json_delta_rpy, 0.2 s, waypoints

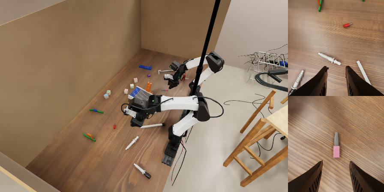R 217 -242 51, 37 23 -90, 52 -86 0, 46. L 258 332 200, 49 8 -87, 16 -99 0, 29. Camera -65 832 1046, 31 -62 -72, -90 -44 0

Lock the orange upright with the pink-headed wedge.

{"right": {"position": {"x": 1.6, "y": 1.0, "z": -5.6}, "rotation": {"roll": -0.2, "pitch": 0.5, "yaw": -0.5}}, "left": {"position": {"x": 0.3, "y": -0.3, "z": 0.6}, "rotation": {"roll": 0.2, "pitch": 0.0, "yaw": 0.0}}}
